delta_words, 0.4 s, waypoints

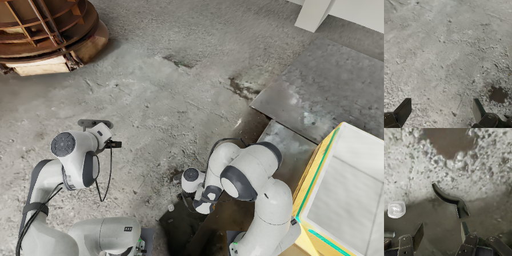R 2 1252 370, -3 100 2, 89 1 45, 59. L -358 818 472, -1 86 51, 100 2 -2, 87. Camera 1353, 2 82 57, 100 -2 0

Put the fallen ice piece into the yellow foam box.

R left 83 down 16 near 35 tipnear 2 cw 3 tipright 1 open 7 L right 0
